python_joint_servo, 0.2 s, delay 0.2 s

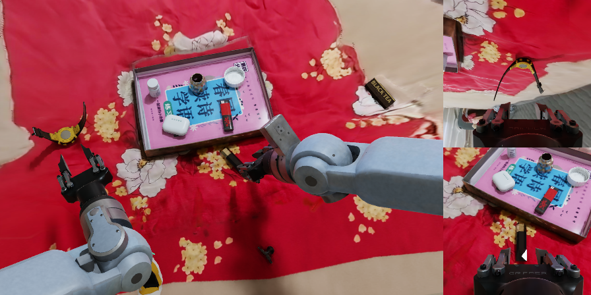R joints 49 57 -94 104 130 -26 30, 528 -26 70, 37 30 -88, 55 -83 -5, 42. L joints 131 34 -77 -123 69 26 76, 560 320 158, 82 37 -43, -41 91 0, 41. Camera 184 75 1030, 37 -5 -93, -13 -99 0
right.servo_j([0.847, 0.987, -1.648, 1.823, 2.277, -0.453, 0.517])
right.gripper.move(0.042)
left.servo_j([2.290, 0.588, -1.346, -2.140, 1.213, 0.459, 1.319])
left.gripper.move(0.041)

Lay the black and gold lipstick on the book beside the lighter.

right.servo_j([0.800, 1.037, -1.659, 1.802, 2.264, -0.388, 0.558])
right.gripper.move(0.040)
left.gripper.move(0.042)
